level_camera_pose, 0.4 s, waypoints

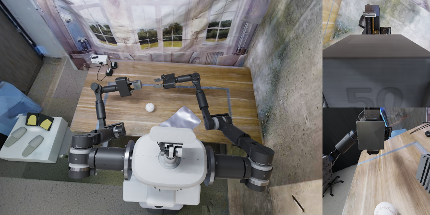R -35 1124 767, -97 22 -5, 5 44 90, 80. L -166 1134 761, 98 -18 5, -18 -88 45, 51. Camera 1388, 0 89 46, 100 0 0
R491781442403522495505544590080 L458784440598482505482412545051

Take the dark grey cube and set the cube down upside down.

R492778443402518495504545589080 L459783440598482505482412544040
